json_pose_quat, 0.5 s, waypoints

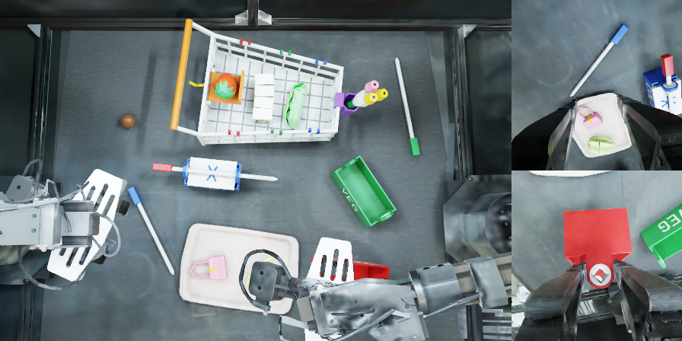R -88 -135 154, 2 -22 -98, 98 -18 6, 26. L 3 219 170, 0 0 -100, 92 -39 0, 40. Camera 0 1 862, 14 -1 -99, 0 -100 1
{"right": {"position": [-0.088, -0.135, 0.154], "rotation": [0.089, 0.765, 0.634, -0.063], "gripper": 0.026}, "left": {"position": [0.003, 0.219, 0.170], "rotation": [0.001, 0.835, 0.550, 0.002], "gripper": 0.040}}

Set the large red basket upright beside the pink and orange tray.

{"right": {"position": [-0.088, -0.120, 0.114], "rotation": [0.219, 0.700, 0.647, -0.207], "gripper": 0.011}, "left": {"position": [0.002, 0.219, 0.171], "rotation": [0.004, 0.836, 0.548, 0.000]}}
